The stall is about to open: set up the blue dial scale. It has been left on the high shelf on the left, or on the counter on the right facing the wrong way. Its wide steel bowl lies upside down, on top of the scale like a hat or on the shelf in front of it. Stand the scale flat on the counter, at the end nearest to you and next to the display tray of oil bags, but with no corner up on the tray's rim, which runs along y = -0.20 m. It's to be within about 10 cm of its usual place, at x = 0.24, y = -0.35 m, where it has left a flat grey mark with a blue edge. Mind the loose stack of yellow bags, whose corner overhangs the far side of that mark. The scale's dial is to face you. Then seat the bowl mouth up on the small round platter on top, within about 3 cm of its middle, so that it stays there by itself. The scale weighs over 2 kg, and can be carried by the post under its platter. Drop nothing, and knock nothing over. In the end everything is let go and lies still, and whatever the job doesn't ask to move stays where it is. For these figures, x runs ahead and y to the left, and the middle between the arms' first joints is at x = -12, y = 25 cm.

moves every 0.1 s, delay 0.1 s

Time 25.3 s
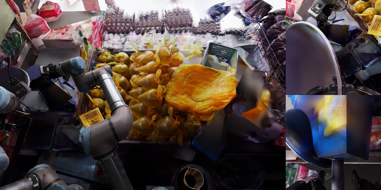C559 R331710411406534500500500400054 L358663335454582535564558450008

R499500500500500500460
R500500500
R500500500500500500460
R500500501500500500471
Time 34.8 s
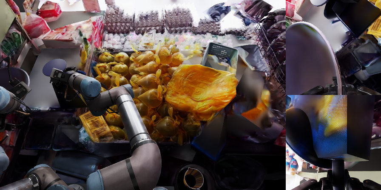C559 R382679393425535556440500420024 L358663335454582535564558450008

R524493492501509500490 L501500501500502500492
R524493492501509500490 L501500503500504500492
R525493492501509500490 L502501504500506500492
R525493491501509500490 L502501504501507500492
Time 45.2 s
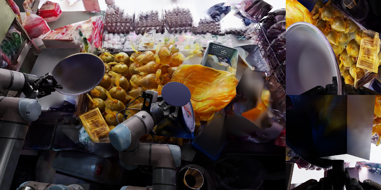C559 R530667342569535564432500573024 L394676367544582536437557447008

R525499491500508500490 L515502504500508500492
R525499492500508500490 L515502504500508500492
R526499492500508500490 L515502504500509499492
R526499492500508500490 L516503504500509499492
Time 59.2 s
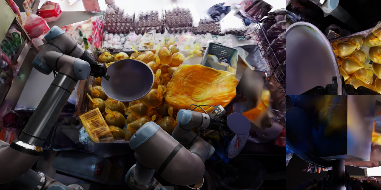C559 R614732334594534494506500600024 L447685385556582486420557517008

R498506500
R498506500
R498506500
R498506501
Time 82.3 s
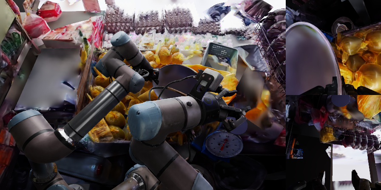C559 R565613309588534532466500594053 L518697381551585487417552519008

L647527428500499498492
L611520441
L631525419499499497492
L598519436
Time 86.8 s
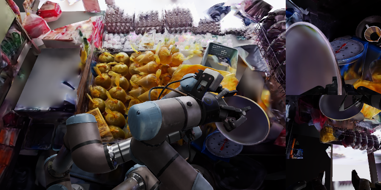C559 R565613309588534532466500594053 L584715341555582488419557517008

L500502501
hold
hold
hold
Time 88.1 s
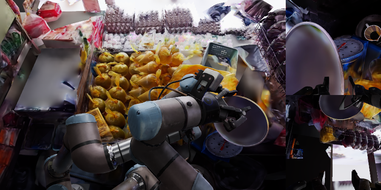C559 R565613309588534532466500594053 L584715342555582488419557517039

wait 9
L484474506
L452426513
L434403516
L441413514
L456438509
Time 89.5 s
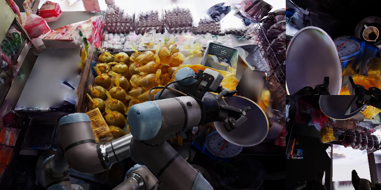C559 R565613309588534532466500594053 L574699344555582488419557517039

L474465505
L487482502
L494491501
L497496501
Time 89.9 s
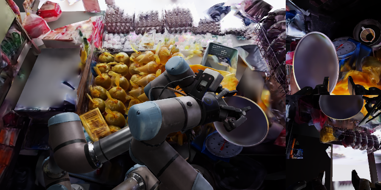C559 R565613309588534532466500594053 L568691345555582488419557517039

L499498500
hold
hold
hold
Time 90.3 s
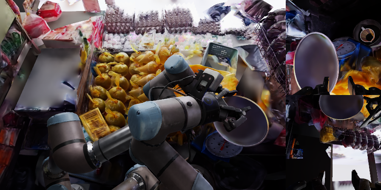C559 R565613309588534532466500594053 L567690345556582488420557517039

hold
hold
hold
hold
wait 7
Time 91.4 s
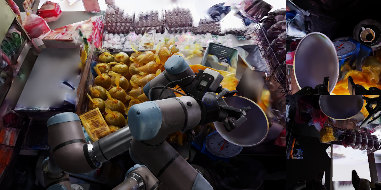C559 R565613309588534532466500594053 L567690345556582488419557517039

done
